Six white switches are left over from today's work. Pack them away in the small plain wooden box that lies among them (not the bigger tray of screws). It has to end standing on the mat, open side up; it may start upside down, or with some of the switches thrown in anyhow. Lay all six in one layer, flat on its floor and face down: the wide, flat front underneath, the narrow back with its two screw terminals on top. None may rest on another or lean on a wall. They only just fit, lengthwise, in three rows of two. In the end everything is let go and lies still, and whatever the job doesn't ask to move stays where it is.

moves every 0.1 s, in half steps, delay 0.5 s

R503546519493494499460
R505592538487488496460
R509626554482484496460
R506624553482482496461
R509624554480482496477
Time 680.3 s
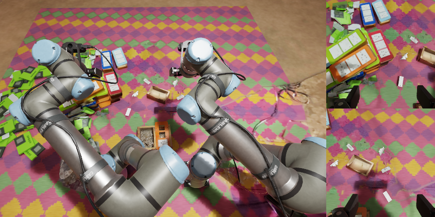C560 R524663389500588547600498505087 L414663386502588547600497501088

R508624552479482495484
R508626552479484495500
R508626552482484496500
R508626552482484496500
R508624552482482496500
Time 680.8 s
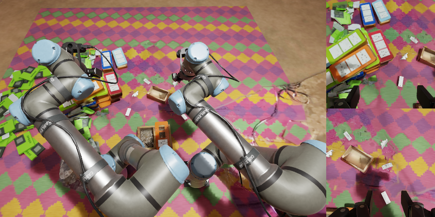C560 R525684398497593537599496516040 L414663386502588547600497501088

R508624552480482496500
R508624552480484496500
R509622554480484496500
R506624553482484496500
R509624554482482496500
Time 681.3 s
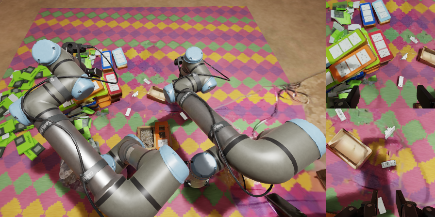C560 R527713409497597522595496530031 L414663386502588547600497501088

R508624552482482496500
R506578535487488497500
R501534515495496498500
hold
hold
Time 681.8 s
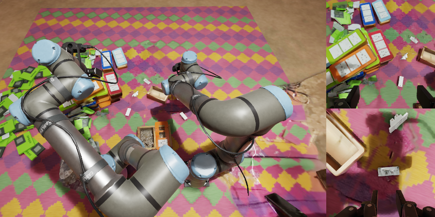C560 R529741421498600507590499543031 L414663386502588547600497501088

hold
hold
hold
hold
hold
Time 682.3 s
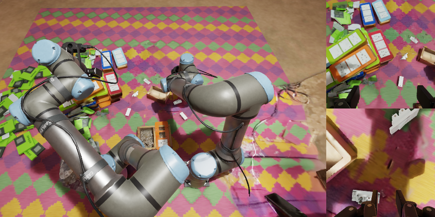C560 R530754426500600500588500548031 L414663386502588547600497501088

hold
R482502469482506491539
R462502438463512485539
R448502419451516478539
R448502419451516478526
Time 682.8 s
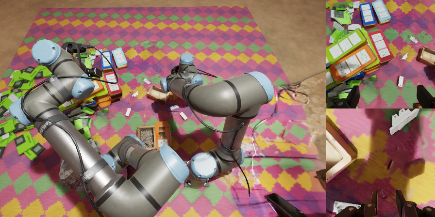C560 R529754427500600500588500548031 L414663386502588547600497501088

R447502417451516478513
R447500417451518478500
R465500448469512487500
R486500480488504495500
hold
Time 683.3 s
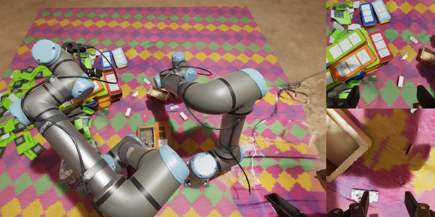C560 R523754416509597477591501542064 L414663386502588547600497501088

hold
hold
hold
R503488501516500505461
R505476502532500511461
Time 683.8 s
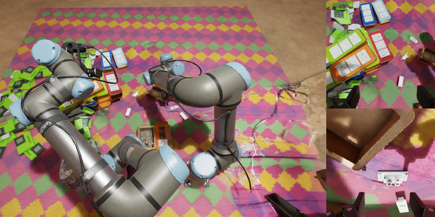C560 R515754404517587453594500533071 L414663386502588547600497501088

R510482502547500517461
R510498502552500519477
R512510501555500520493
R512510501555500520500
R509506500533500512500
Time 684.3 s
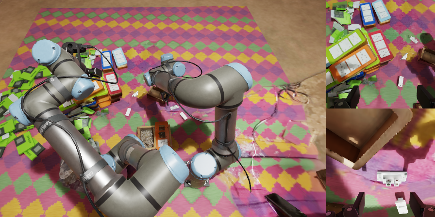C560 R515753404515589458594500534062 L414663386502588547600497501088

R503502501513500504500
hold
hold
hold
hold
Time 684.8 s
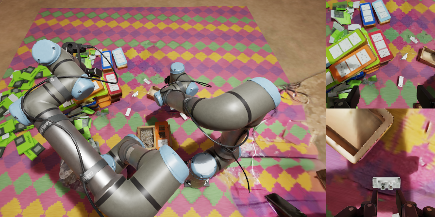C560 R518753404501600497594500534031 L414663386502588547600497501088

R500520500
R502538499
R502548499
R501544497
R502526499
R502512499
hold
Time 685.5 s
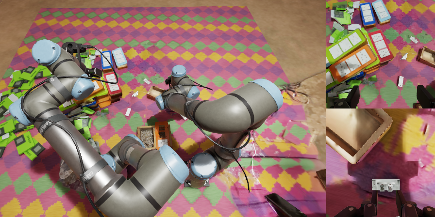C560 R518755404500600500594500534031 L414663386502588547600497501088

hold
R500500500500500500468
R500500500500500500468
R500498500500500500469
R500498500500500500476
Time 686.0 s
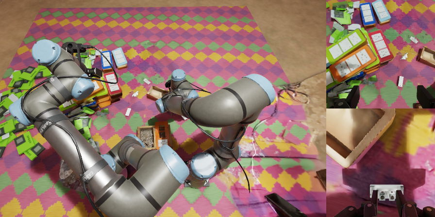C560 R518761404500600500594500534031 L414663386502588547600497501088

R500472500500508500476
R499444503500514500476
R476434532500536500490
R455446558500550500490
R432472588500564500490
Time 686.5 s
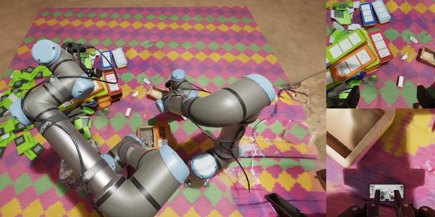C560 R518762404500600500594500534024 L414663386502588547600497501088

R424490594500566500490
R419502601500570500490
R419500601500570500490
R449500564500544500490
R477502525500518500490
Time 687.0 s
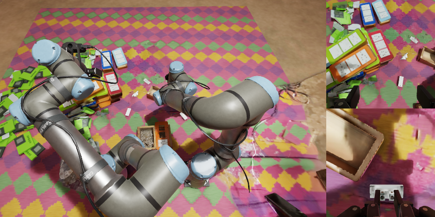C560 R513751411500600499599500510024 L414663386502588547600497501088

R501502497
hold
hold
hold
R499516498498498501490
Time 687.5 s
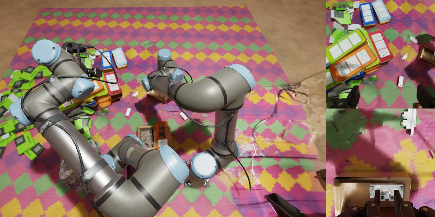C560 R498750431500600500593500464024 L414663386502588547600497501088

R499534498
R501544497
R504538498497500499490
R506528499
R505520502
R504514503
R503514501
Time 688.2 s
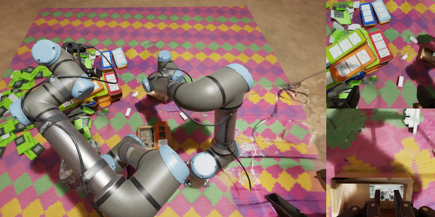C560 R498754431500600499594500465024 L414663386502588547600497501088

R502510499
R502506499
hold
hold
hold
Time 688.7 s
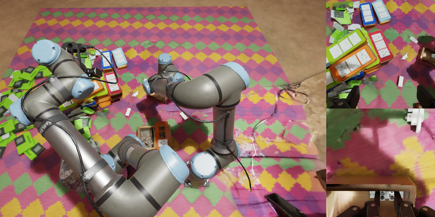C560 R499759431500600498594499465024 L414663386502588547600497501088

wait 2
R500500500500500500514
R500500500500500500507
R500488500500500500507
R500476500
R489454510500508500500
R479438522501516502500
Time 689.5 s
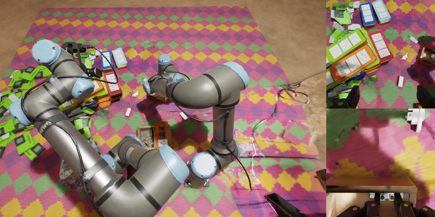C560 R499760431500600498594499465024 L414663386502588547600497501088

R449452550503522501500
R423476570502522499500
R406496585502524499500
R408500584500524500500
R409500586500524500500
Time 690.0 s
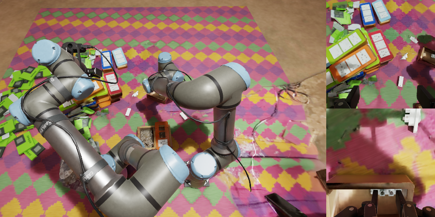C560 R498756431500600497593499463030 L414663386502588547600497501088

R406502585499524498500
R420514572501526497500
R436528559502528499500
R464524531500518500500
R482510513500508500500
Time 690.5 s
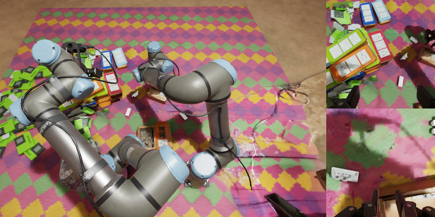C560 R481751448500600499584500446030 L414663386502588547600497501088

hold
hold
hold
hold
R501514497
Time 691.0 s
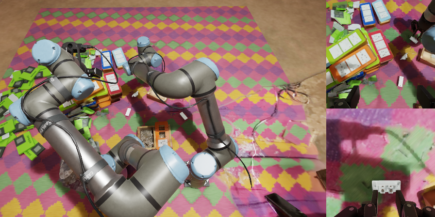C560 R467755462500600499573499432030 L414663386502588547600497501088

R502530495
R502540495
R501538497
R499522498
R499510498
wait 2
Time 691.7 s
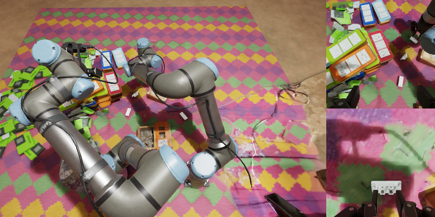C560 R467758461500600499573499432030 L414663386502588547600497501088

hold
R500500500500498500469
R500500500500498500469
R500500500500500500470
R500500500500500500476
R500472500500496500476
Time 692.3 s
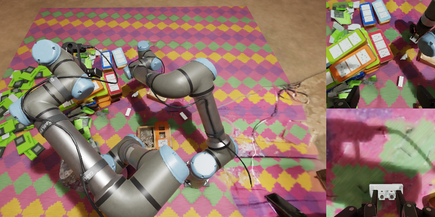C560 R467762461500600499573499432030 L414663386502588547600497501088

R502446499500492500476
R520432472501482502490
R538440447501474502490
R559462417501464502490
R566478409500462500490
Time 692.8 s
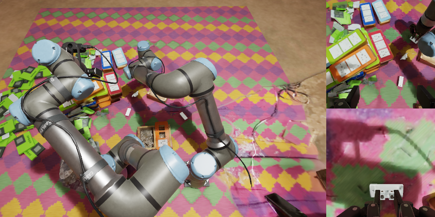C560 R467761461501600499573499432024 L414663386502588547600497501088

R572488399501462502490
R572488399501462502490
R546492436503476501490
R520494477502490499490
R499496503
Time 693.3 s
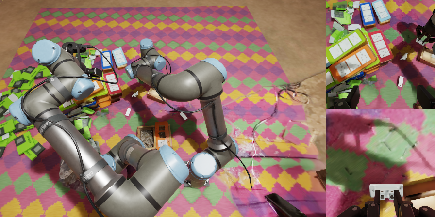C560 R474751450501600499585499447024 L414663386502588547600497501088

hold
hold
hold
hold
R501512502498500501490
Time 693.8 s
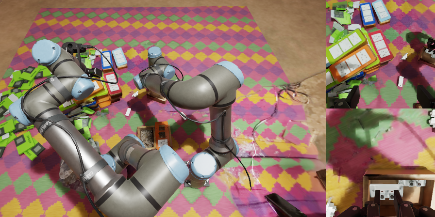C560 R485750435501600500594499465024 L414663386502588547600497501088

R504526503496502502490
R504542503
R502544504
R500538504
R498528505
R500520504
R501516502
R501510502
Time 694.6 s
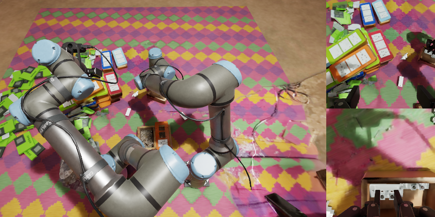C560 R485754435500600498593500464024 L414663386502588547600497501088

R502506499
hold
hold
hold
R501500502500500500514
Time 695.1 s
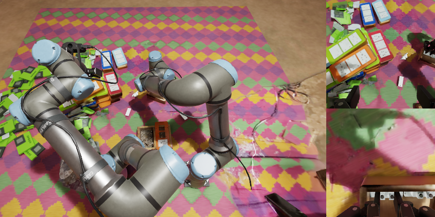C560 R485759436500600498593499464024 L414663386502588547600497501088

R501500502500500500507
R500488500498500501507
R500478500
R490454498505488502500
R479438497513478503500
R454452489522454504500
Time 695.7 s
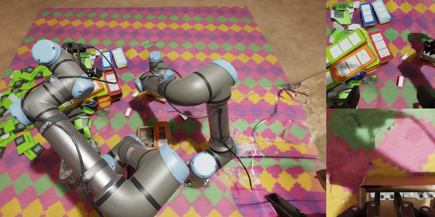C560 R485760436500600498593499464024 L414663386502588547600497501088

R436480485529440508500
R426498481533428508500
R427496483534430510500
R428494480533430508500
R428494480534428510500
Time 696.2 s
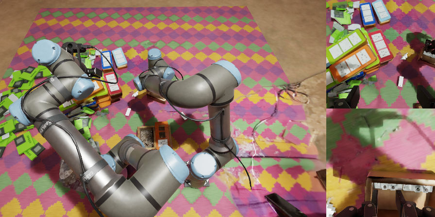C560 R484754435499600500595501470030 L414663386502588547600497501088

R428494480535428507500
R428496480536428509500
R435514481530438507500
R445532483523448506500
R468528489513472503500
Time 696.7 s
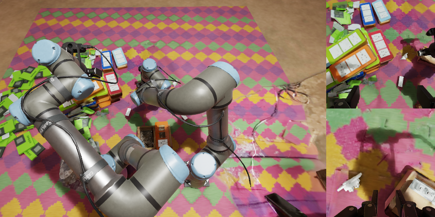C560 R467751431485596523596508528030 L414663386502588547600497501088

R486512494504488500500
hold
hold
hold
hold
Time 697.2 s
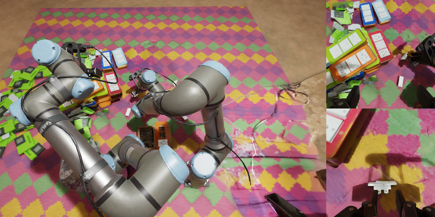C560 R453753428466588533572502569030 L414663386502588547600497501088

R496504504501500502540
R491512509501500502540
R488520513500500500540
R488522513499500498527
R488530513500500500514
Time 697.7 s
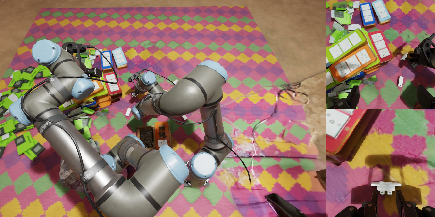C560 R452755427465588533568500573030 L414663386502588547600497501088

R487538513
R489540510
R493534508
R499522503
R499510503
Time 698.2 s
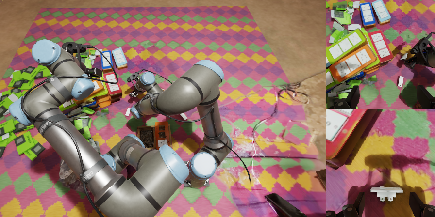C560 R449758429464587533568500573070 L414663386502588547600497501088

hold
hold
R502504499
R502504499
hold
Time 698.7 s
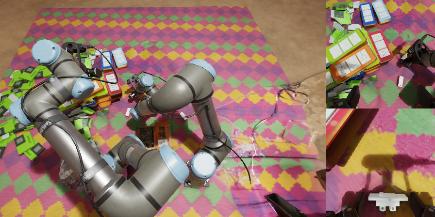C560 R447764431464587533568500573071 L414663386502588547600497501088

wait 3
R500500500499500498460
R500500500499500498460
R500498500500500500460
R498496501501500502460
R500468500486510494460
R502442499473520487460
R502436499456530480490
R501460497448534477490
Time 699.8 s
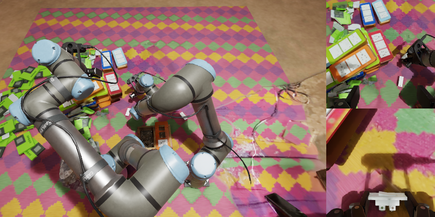C560 R448765431465588533568500573057 L414663386502588547600497501088

R502478499442538473490
R503490496442540473490
R504500496442540473490
R502502495442538473490
R503506496442538473490
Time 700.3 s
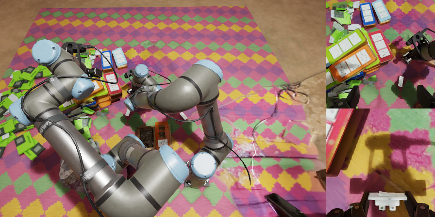C560 R448757431476595519578507563057 L414663386502588547600497501088

R503510496442538473490
R503530496444536474490
R501548497448534477490
R501552497465522484490
R500542500482514491490
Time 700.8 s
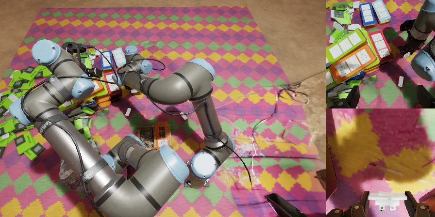C560 R448755430497597477594511531057 L414663386502588547600497501088

R499522498494504496490
R500510500
hold
hold
hold
